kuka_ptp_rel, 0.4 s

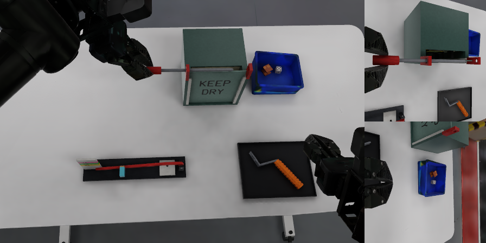R joints -33 -94 68 -138 -91 -1 -42, 419 -317 154, 76 2 -65, 2 -100 0, 0. L joints -81 29 -77 -70 23 35 -67, 581 57 187, 1 -51 -86, -100 -2 0, 17. Camera 174 11 858, 38 -4 -92, -2 -100 4

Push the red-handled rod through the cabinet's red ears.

L: PTP_REL {A1 -0.12, A2 -1.42, A3 0.00, A4 0.48, A5 0.05, A6 0.83, A7 0.47}
L: GRIP(0.0)
